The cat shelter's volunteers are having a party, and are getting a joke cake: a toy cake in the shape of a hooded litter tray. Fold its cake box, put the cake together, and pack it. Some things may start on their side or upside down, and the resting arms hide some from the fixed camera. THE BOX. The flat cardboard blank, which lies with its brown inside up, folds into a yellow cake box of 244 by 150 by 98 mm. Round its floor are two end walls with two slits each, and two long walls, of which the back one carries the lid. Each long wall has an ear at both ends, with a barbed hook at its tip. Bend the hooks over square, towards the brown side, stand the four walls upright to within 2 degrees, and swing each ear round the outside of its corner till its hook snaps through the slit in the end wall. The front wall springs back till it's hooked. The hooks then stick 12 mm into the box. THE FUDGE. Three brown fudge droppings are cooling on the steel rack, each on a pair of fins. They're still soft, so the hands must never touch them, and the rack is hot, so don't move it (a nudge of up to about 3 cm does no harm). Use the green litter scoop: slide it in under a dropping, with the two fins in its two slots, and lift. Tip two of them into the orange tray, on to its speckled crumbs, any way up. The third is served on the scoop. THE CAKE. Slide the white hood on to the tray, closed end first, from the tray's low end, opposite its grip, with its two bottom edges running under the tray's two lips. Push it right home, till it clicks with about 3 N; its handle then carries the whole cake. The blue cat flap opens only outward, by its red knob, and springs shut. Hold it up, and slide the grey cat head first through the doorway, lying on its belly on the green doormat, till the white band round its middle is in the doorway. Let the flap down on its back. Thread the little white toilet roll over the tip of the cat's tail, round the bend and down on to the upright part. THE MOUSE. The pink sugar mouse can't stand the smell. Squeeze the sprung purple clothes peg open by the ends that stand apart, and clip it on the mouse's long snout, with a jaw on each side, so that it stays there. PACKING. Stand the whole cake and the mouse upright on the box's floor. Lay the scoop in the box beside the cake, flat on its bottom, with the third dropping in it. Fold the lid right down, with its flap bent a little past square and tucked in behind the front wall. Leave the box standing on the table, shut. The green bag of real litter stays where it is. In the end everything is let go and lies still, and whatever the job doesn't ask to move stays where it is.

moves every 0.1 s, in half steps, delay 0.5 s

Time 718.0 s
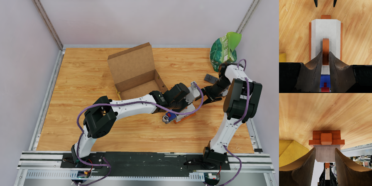C559 R577725366462591482540499408038 L553714355567567532543500410011

L486440495
L486432495
L486428495
L486426495
L490428497504500494490
L492430497505500492490
L492430499505500492490
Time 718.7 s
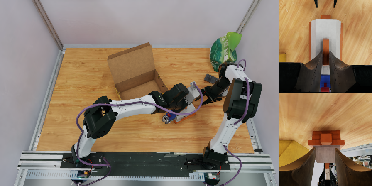C559 R577725366462591482540499408038 L553714354567567532543500410011

L494430500505500490490
L494430500505500490490
L496430500507500490490
L496430500507500490490
L496430502507500490490
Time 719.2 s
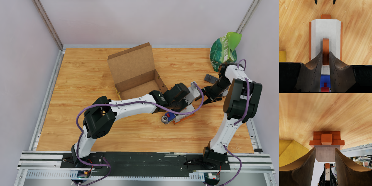C559 R577725366462591482540499408038 L552713354565569531543500410011

L496430502507500488490
L496430502507500488490
L496430502507500488490
L496430502507500488490
L496430502507500488490
L496432502507500488490
L500438504507500488490
L506450504507500488490
L508468507505500492490
L508478507502500494490
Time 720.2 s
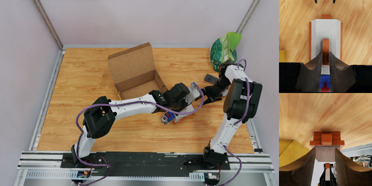C559 R577725366462591482540499408038 L551712353564570530543500410011

L508480507504500494490
L510478507505500492490
L512476507505500492490
L511476509505500492490
L511476509505500492490
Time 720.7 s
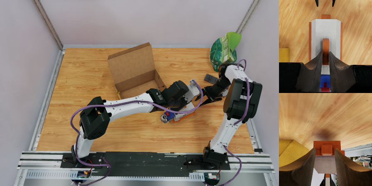C559 R577725366462591482540499408038 L550707353566568531543500410011

L511476509505500492490
L512476507505500492490
L511476509505500492490
L511476509505500492490
L505466510505500492490
L501458514505500492490
L489434521505502492490
L476410531505502492490
L463390540505502492490
L451380549505502492490
L438388554504502494490
L431406552
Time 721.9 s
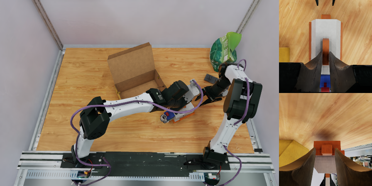C559 R577725366462591482540499408038 L550706353565569531543500410011

L425426549500506500490
L423438547500508502490
L423446547500510502490
L425448547500510500490
L444456532502512498490
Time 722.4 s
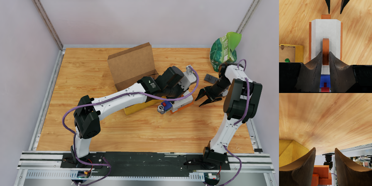C559 R577725366462591482540499408038 L542687361567566534545500411011

L444460532502512498490
L442464532502512498490
L452468529500512496490
L446472537502510496490
L437478542502510496490
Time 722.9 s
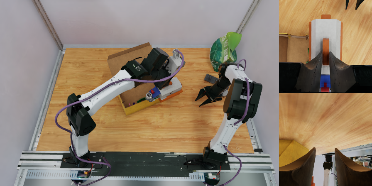C559 R577725366462591482540499408038 L529679371566567534546499411011

L450480533502512496490
L446488535502512496490
L452494533502512494490
L460500527502512494490
L464510524502512494490
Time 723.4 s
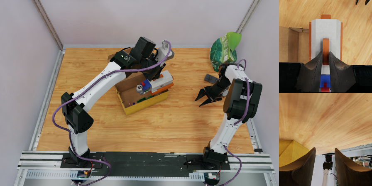C559 R577725366462591482540499408038 L519676379565568533546499411012

L471520518500512496490
L477526511500512496490
L485524511500512494490
L489518511500510494490
L495508510503510492490
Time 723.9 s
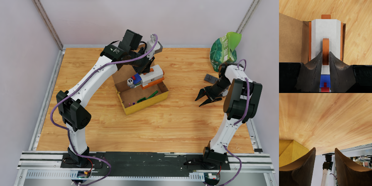C559 R577725366462591482540499408038 L508675387565568533545500411012

L497506512505510492490
L497510510505510492490
L495514510503508492490
L493514510503508492490
L497506508503508492490
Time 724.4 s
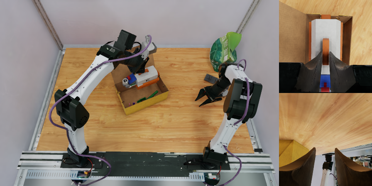C559 R577725366462591482540499408038 L502679389565569531544499410012

L500500506505508492490
L504496502505508492490
L504496502503508492490
L504498500503508492490
L504500500503508492490
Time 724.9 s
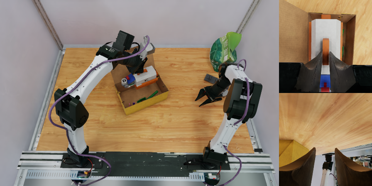C559 R577725366462591482540499408038 L501682391565569531544499410012

L504500500502508494490
L504500500502508494490
L504498500500508494490
L504498500500506494490
L504498500500506494490
L504498500500506494490
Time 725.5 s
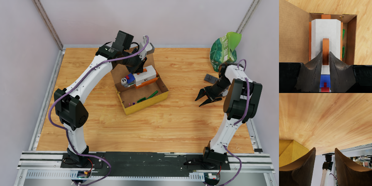C559 R577725366462591482540499408038 L501682391566569531544499410012

L504498500500506494490
L504498500500506494490
L502498500500506494490
L502500502502506494490
L502502502
L502506500502502498490
L502504498
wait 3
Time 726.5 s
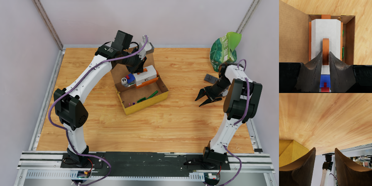C559 R577725366462591482540499408038 L501682391568567530542498409012

hold
hold
hold
hold
hold
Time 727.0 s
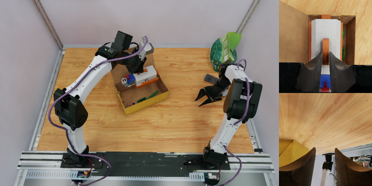C559 R577725366462591482540499408038 L501682391568567530541499409012

hold
L498506500
L496510500
L494520500
L492526499
L492530501
L494530506
L495522508
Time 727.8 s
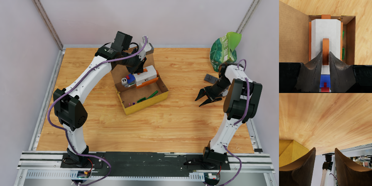C559 R577725366462591482540499408038 L501683391568567530541499409012

L497516510
L499512510
L499510508
L497512508
L498512506
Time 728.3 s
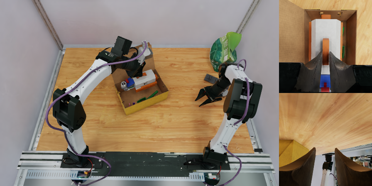C559 R577725366462591482540499408038 L500689389568568528541498409012

L498512506
L498506506
L498502506
L496498506
L496498506
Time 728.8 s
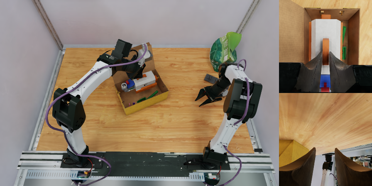C559 R577725366462591482540499408038 L500693390568567529541498409012

L496498504
L496498504
L496498504
L496498504
L496498504
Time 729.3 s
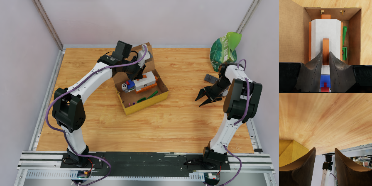C559 R577725366462591482540499408038 L500694390568567529541499409012

L496498504
L496498502
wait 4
L500504500
L498508502
L498522502
L498534504
L498544504
L500550504
L502552506
L503552508
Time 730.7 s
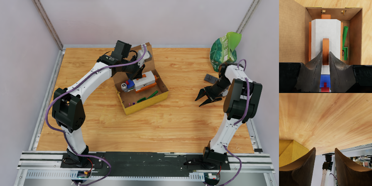C559 R577725366462591482540499408038 L500694391568566530541499409012

L503548508
L505544510
L505534510
L505530508
L503532508
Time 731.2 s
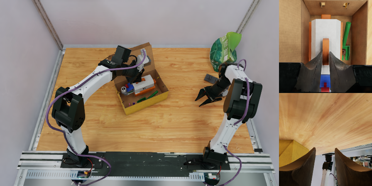C559 R577725366462591482540499408038 L499703390568567529541498409012

L504538506
L502544504
L502538504
L502540504
L502542504
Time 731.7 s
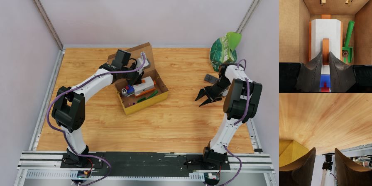C559 R577725366462591482540499408038 L499706391569566531541500409012

L500544502494500504490
L500544502494500504490
L500542502494498504490
L500542502494498504490
L500540502494498504490
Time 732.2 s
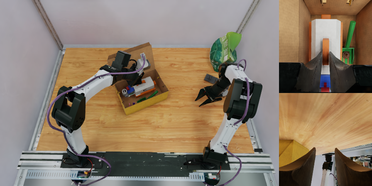C559 R577725366462591482540499408038 L499708391569565532541501409012

L500538502494500504490
L502536502494498504490
L500536502494498504490
L500536502492500503490
L500536502492500503490
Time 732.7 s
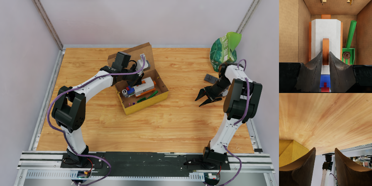C559 R577725366462591482540499408038 L499709391569565532541501409012

L500536502492498503490
L500536500492498505490
L500536500492500505490
L500536500492500505490
L500536500492498505490
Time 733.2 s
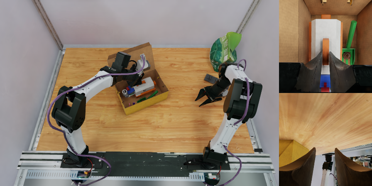C559 R577725366462591482540499408038 L499709391570564532541501409012

L500536500492498505490
L502536500492498505490
L502536500492500505490
L500536500492498505490
L500536500492498505490
L500536500492498505490
L500536500492498505490
L500536500492498505490
L500536500492498503490
L500532500494500504490
L500518502
L500506502
L500504500
L500504500
L500504502500498500514
L500504502500498500511
L500504500500500500510
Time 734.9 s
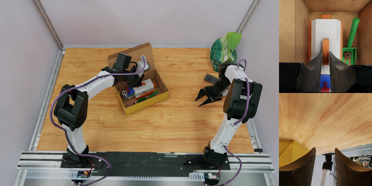C559 R577725366462591482540499408038 L499713391569566530541499409012

L498508496
L497512492494500504500
L495514492494498504500
L495512492494498504500
L495512492494498504500
L495514492494500504500
L495514490494500504500
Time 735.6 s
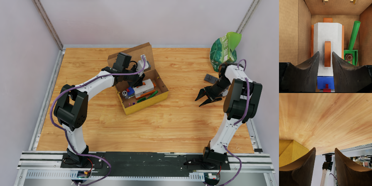C559 R577725366462591482540499408038 L500712392570564532541501409022

L495514490494500504500
L495514490494498504500
L495514490494498504500
L495514490494498504500
L493514490494500506500
L493514490492498505500
L493514490492498505500
L493514490492498505500
L493514490494498506500
L493506490494498506500
L493496491494498504500
L493476491494498504500
L492454493494498504500
L496438496
L494434494
L487438491
L481442489496500502500
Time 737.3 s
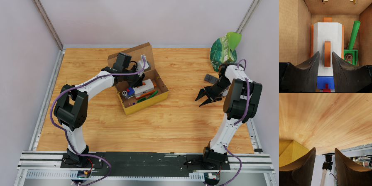C559 R577725366462591482540499408038 L500712392569565531541500409022

L468414496496500498500
L456386503498500494500
L439360510501500490500
L431350512501502488500
L419362507501504486505
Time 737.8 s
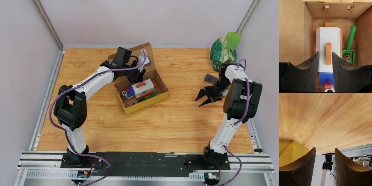C559 R577725366462591482540499408038 L500704393569565531541500409022

L414376504499506486505
L416416505495508486500
L422448505493510488500
L433480508491510487500
L460510499487510491500
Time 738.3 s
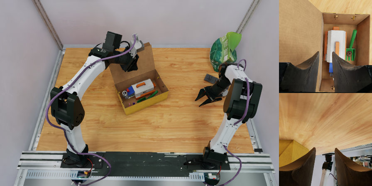C559 R577725366462591482540499408038 L490678401573559536544500410023

L466522500489510491500
L472524502495510492500
L467522508497508490500
L469526510497506490500
L471530510497504492500
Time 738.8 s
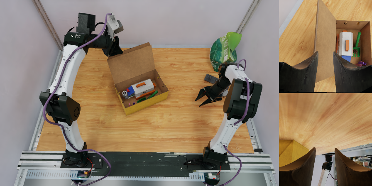C559 R577725366462591482540499408038 L475662406577550540545502411027

L486528507496506494500
L494526504498506496500
L496526504498506496500
L492532505498506496500
L488532505496504496500
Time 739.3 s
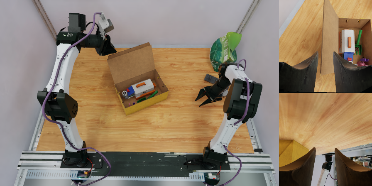C559 R577725366462591482540499408038 L467663408580545539544499410027

L486530505
L490528503498504496500
L496524500
L500522498
L500514496
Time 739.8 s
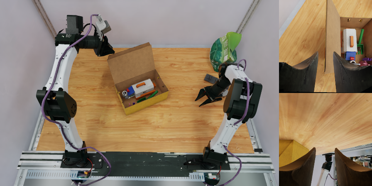C559 R577725366462591482540499408038 L465665409582544538543499410027

L500512496
L500514494
L500514494
L500514494
L500514494
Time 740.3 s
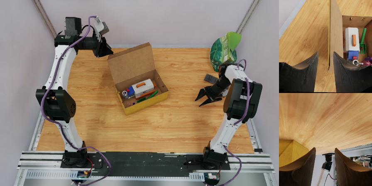C559 R577725366462591482540499408038 L464667410582542538543499410027

L500514494
L500514494
L500514494
L500514494
L500516494
L498514496
L498510496
L498506498
L498506498
L498506498
L498506498
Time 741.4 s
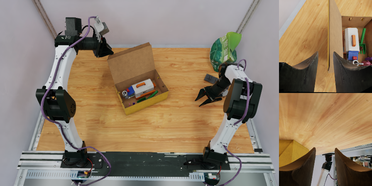C559 R577725366462591482540499408038 L464668410583542537542499409027

L500506498
L500506498
L500506498
L500506498
L500506498
L500506498
L502502494500500502500
L503500492502500502500
L505498490506500504500
L505492488512500507500
L505492490516500507500
L500486494518498505500
L500476498520498505500
L500474502520496505500
L500476504518496505500
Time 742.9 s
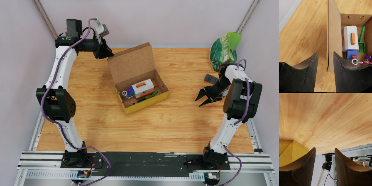C559 R577725366462591482540499408038 L464671409583543536541496409027

L500482502516496505500
L500478504516496505500
L500478504516496505500
L500476502516496505500
L500472502516498505500
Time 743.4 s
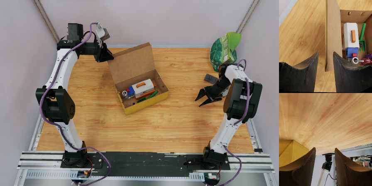C559 R577725366462591482540499408038 L464675408583543535541496409027

L500468500516496505500
L500466502516496505500
L500466502516496505500
L500466500514496505500
L500466500514496505500
